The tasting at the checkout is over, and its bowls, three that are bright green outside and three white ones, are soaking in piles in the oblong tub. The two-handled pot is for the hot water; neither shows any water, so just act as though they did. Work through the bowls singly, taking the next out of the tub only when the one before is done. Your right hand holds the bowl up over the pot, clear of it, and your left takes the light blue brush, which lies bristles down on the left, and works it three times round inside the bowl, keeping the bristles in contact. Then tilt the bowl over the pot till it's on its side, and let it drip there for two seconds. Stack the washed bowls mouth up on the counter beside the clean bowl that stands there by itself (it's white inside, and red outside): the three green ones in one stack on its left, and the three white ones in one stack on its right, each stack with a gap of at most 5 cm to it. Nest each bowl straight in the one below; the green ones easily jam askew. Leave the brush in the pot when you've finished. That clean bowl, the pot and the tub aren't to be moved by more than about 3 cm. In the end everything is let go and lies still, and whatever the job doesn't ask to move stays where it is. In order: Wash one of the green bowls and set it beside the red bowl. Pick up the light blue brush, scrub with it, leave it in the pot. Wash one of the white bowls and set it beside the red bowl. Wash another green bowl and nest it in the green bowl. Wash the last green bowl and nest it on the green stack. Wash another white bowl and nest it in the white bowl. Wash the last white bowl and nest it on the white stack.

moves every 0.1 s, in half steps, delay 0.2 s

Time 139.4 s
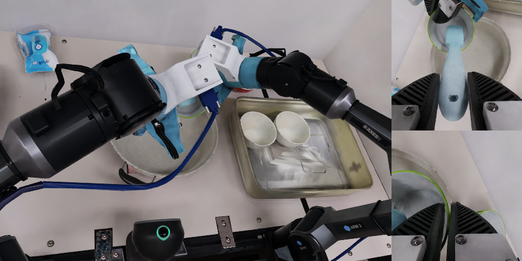C554 R540634377453571553529455585006 L517612334529575559556537426031

R475508501522484504495 L441482458504502491490
R474512499526480503495 L454494483498490489490
R472512497528480503495 L464504509492478488490
R469510492536476503495 L462510528488468486490
R467508490538476503495 L465510536489462482490
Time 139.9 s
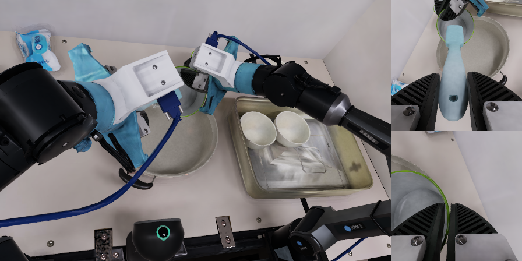C554 R536635378445561558521443580006 L506608329532571562562534429031

R472504487540478503495 L466510540490460480490
R476498485542478504495 L467510545490460480490
R481496480544480504495 L465512546490460480490
R484494477544480502495 L463512546490460478490
R489490473546482503495 L459510543492460478490
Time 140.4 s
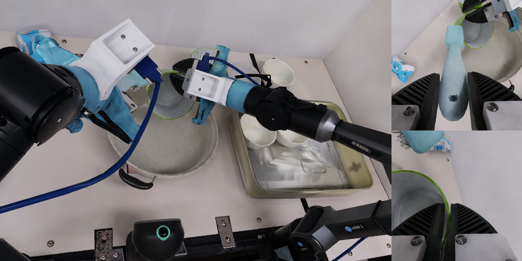C554 R530636375434543562513425565006 L498609336524572565583520448031

R493488472544484504495 L457510543492460478490
R500486467544486506495 L453512542492460478490
R504484466542488506495 L454510538494460478490
R503486474532490504495 L469506527497472485490
R507486473532492504495 L485502515500486492490
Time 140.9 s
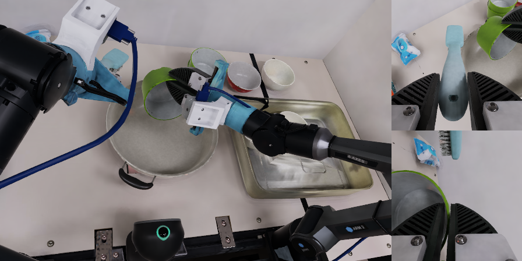C554 R528633369426522563509410542006 L489613344515574566596504473031

R509486471532494504495 L495500507
R509488471530494502495 L499500504
R509488473526494501495
R510490479520496502495
R510492481518498501495
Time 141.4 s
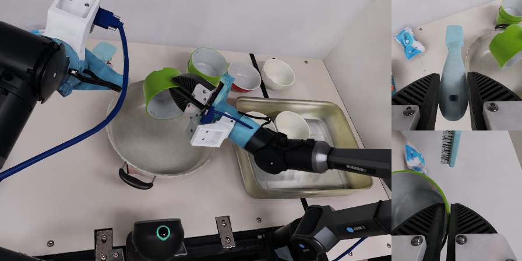C554 R529630364422508562510404524006 L487613346513574566598501479031

R510494481518498501495
R510494479516498501495
R512496482516498501495
R508498487512498500495
R507500493506498499495
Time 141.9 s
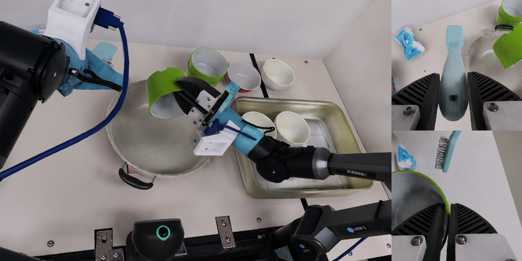C554 R531628361421499561511402513006 L487613346514573566598501479031

R503504494
R503506494
R503508494
R503508494
R503508496
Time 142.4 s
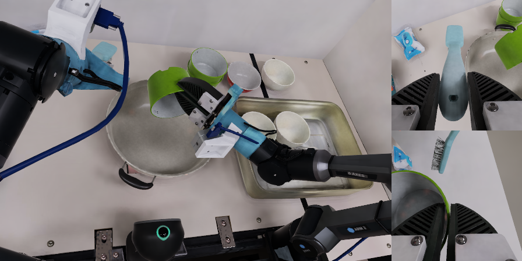C554 R531627360421498561512401512006 L487613346514573566598501480031

R502504498
hold
hold
hold
hold
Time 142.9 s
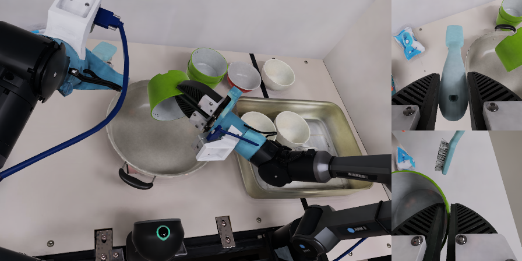C554 R531628360420498561511401512006 L487613346514573566598501480031

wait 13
R495504526487506504495
R491508549473510505495
R489512567460514507495
R492520576454516506495
R496524575452518507495
R500524573452518507495
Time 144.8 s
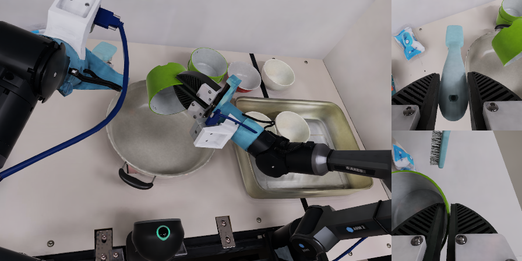C554 R530628368424505565516405526006 L487613346514573566598501480031

R505522572452520507495
R509520571453520510495
R512520565453520510495
R514520564455522510495
R517522560455522510495
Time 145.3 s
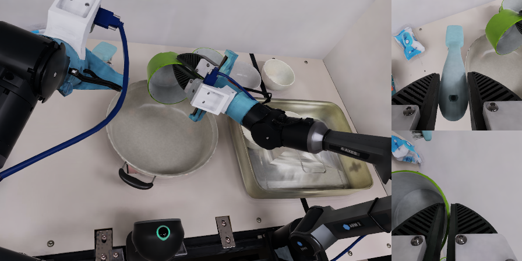C554 R532631382433520571528418550006 L487613346514573566598501480030

R518522558457522510495
R522524557457524510495
R524522555459526511495
R529522552459526511495
R531522551459528513495
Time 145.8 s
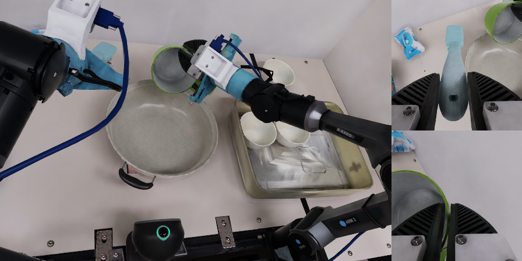C554 R536633394442535574543436564006 L487613346514573566598501480031

R534520549459528515495
R534520545459528515495
R535518541461530515495
R538518538461530515495
R540518536463532515495
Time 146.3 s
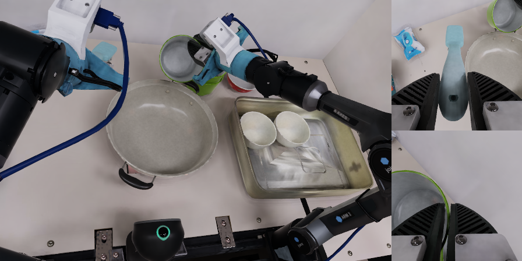C554 R544636405454550573564461566006 L487613346514573566598501480030

R544518535465532514495
R545518531464532516495
R545518529465532514495
R546518525465532512495
R547518521465534514495
